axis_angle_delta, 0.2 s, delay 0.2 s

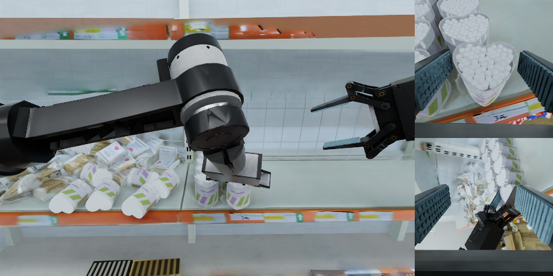R 474 -229 219, 57 72 -39, -17 -37 -92, 70. L 538 -83 66, 78 -21 -59, -27 -96 0, 71. Base. Camera 93 0 318, 95 0 -30, -1 -100 0

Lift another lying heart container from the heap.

right position: 0.0 0.0 0.0; rotation: -0.52 -0.79 -0.33 0.1; gripper: 7.2
left position: -0.6 -0.1 1.2; rotation: -0.90 0.39 0.20 0.3; gripper: 7.3
base: 0.0 0.0 0.0
